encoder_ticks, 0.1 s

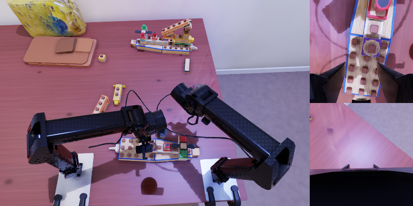R joints 40 79 68 -76 30 83, 231 -218 156, 36 -35 -87, -69 -72 0, 49. L joints -70 96 76 -65 2 14, 109 9 109, 2 -8 -100, -99 -12 -1, 49. Camera -110 -43 851, 47 2 -88, 4 -100 0
2503,2944,2822,1182,2388,2995,49,1252,3136,2910,1307,2065,2205,49

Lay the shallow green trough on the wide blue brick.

2503,2944,2822,1182,2388,2995,49,1297,3066,2822,1374,2053,2174,51
